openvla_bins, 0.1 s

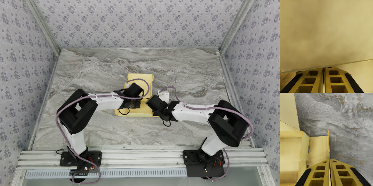R 117 83 1002, 1 -7 100, 100 3 -1, 1. L -30 58 1048, 21 9 97, 98 0 -21, 0. Camera 942, 0 -52 -86

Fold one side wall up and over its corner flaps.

127 127 126 128 131 126 0 128 128 128 128 128 128 1
